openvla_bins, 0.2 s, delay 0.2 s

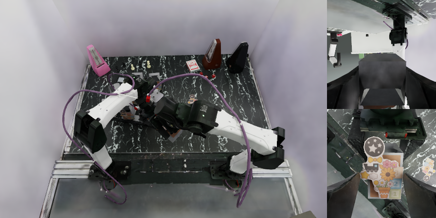R 14 59 726, -42 -1 91, 67 -68 30, 72. L 6 73 799, 53 73 43, 68 -67 30, 62. Camera 956, -3 -48 -88

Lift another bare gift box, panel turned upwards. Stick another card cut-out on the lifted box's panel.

128 128 128 128 128 128 196 128 128 128 128 128 128 166
